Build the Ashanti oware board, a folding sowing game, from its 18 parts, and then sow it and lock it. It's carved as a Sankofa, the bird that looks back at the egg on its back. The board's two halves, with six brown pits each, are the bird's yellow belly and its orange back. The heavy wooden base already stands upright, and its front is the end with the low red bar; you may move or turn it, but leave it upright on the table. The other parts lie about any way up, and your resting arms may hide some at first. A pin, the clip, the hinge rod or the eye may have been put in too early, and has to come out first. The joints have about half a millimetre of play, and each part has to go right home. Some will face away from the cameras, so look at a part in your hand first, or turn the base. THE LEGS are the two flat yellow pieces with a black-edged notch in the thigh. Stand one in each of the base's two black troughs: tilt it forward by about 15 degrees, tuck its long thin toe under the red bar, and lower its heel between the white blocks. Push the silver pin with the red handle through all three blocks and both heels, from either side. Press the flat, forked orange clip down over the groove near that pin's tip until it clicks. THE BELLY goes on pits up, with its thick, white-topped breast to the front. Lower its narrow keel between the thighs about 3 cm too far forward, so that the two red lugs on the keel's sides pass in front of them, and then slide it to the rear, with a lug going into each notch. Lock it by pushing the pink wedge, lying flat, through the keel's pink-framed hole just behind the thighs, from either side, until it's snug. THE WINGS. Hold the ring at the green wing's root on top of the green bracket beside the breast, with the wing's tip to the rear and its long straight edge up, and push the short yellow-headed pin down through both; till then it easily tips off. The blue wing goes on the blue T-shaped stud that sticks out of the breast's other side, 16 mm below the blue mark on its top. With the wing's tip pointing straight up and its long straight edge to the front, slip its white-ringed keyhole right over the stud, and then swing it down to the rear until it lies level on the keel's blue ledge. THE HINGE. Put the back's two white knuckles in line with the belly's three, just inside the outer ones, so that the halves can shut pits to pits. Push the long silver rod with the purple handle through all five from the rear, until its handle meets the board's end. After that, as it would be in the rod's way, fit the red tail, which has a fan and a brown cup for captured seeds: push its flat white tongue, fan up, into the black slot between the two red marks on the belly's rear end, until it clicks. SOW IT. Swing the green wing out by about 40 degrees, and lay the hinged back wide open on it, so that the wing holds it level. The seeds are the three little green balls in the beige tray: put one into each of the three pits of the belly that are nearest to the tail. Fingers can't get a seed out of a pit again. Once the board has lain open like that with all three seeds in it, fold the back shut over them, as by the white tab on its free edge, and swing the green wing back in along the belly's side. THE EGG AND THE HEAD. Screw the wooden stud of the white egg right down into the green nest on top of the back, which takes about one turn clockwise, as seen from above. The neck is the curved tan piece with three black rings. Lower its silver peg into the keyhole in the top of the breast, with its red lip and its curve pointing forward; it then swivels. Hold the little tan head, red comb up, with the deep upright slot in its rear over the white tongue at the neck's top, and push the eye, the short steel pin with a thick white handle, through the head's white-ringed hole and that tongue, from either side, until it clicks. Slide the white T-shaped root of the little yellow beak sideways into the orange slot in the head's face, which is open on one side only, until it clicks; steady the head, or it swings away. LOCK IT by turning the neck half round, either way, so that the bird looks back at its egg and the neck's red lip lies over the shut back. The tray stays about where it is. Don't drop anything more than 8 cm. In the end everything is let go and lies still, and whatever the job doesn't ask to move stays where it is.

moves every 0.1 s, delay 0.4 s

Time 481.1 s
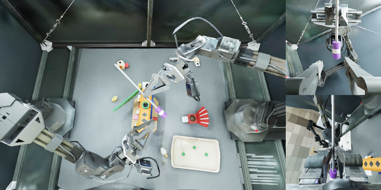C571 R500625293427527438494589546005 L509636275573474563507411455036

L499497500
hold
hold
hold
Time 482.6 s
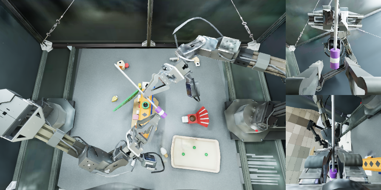C571 R500625293427527438494589546005 L513633280573473563505410456036

L506498504
L506498503
L505500502
L504501501
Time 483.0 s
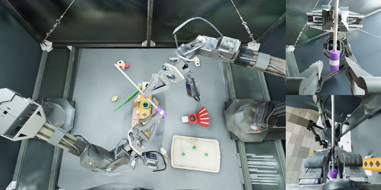C571 R500625293427527438494589546005 L514632281573473563504410456036

L503501500
L502501499
L502502499
L502502499
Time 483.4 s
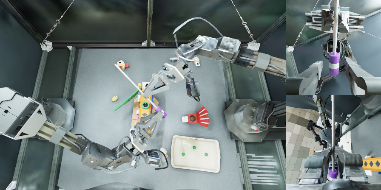C571 R500625293427527438494589546005 L515631282573473563504410457036

L502502500
L501502499
L501502500
L501502499
hold
L501502500
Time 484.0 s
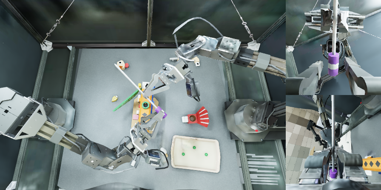C571 R500625293427527438494589546005 L515631282573473563504410456036

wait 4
L499500500500500500464
L499500500500500500464
L500501500500500500478
L500501500500500500483
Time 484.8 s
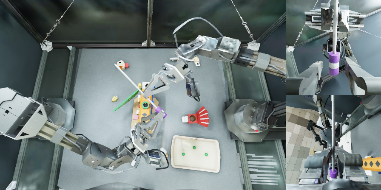C571 R500625293427527438494589546005 L516631282573473563505410456036

L500501500500500500483
L500501500500500500483
hold
hold
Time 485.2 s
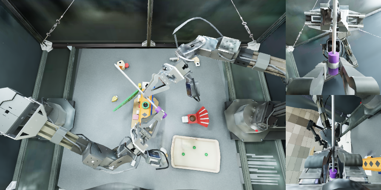C571 R500625293427527438494589546005 L516631282573473563505410456018

hold
hold
R500500499500500500514
R499500500500501500512
R500500499500500500509
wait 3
R504499502
R508497507
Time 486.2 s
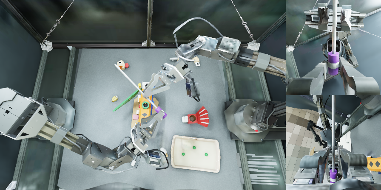C571 R500625293427527438494589546016 L516631282573473563505410456018

R512494511
R514493513
R513493512
R510496508
R508497507
R508496505
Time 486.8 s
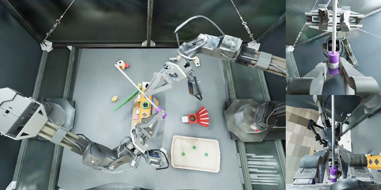C571 R503624295427527437494589545016 L516631282573473563505410456018

R508496507
R508497507
R508496507
R506497505
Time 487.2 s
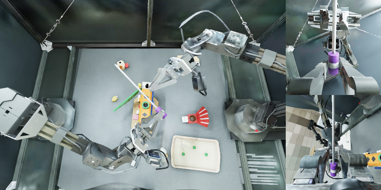C571 R506623298427527437494589545016 L516631282573473563505410456018

R503498503
R502499502
R502499501
R502499501
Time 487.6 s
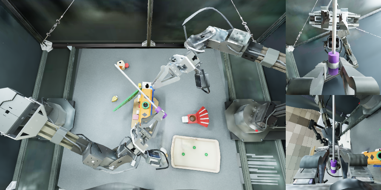C571 R508622299427527437494589546016 L516631282573473563505410456018

R502499501
hold
hold
hold
hold
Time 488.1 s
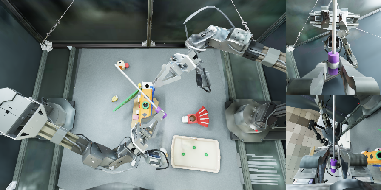C571 R508622300427527437494589546016 L516631282573473563505410456018

R502498505 L500493499
R504495511499500500500 L501488498
R504501522497501499500 L502480490498503500490
R501507530496501498500 L502474481496505499490
R496518533495501497484 L501478470495509498490
R494523534495501497484 L499485462494512498490
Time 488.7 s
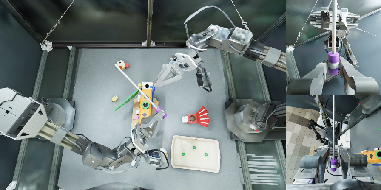C571 R510622301427527437494589545016 L516631282573473562506411455017

R494522527496500498495 L498489464495511499490
R494523525496500499500 L497494463494511499490
R493527525495500500500 L496498462493511498490
R493530527494501499500 L495501459493512498490
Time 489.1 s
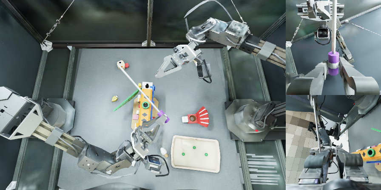C571 R510628311427527437499592540000 L517627274578476557503409458017

R494532526494501499500 L493505458493513499490
R495532524494501500500 L493509459493513500490
R495533523494501500500 L492513460494512500490
R496534521494502500500 L490519460495512502490
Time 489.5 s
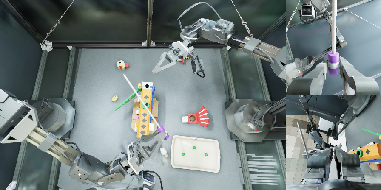C571 R509638320428525435502594533000 L516628262585479548497407464017

R496535519494502500500 L489522460495512502490
R496535517494502500500 L489524462495512503490
R497534513494501500500 L488525463496512503490
R498533511495501500500 L486526464496511503490
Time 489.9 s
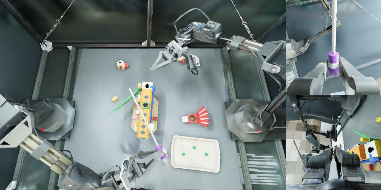C571 R508650328427521435505597526000 L514631249591481537491404473017

R498530509495501500500 L485527465496511503490
R498528506496502500500 L483527466496511503490
R498516502 L489519478498507502490
R499508501 L494511489500504501490
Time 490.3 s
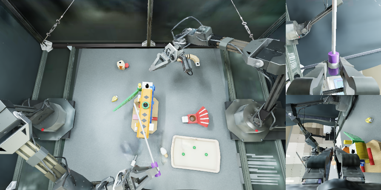C571 R507663333426517435507598518000 L510638237596486526490402481017

R499503500 L498506496
R500502500 L499505499
L499504499
L499503499
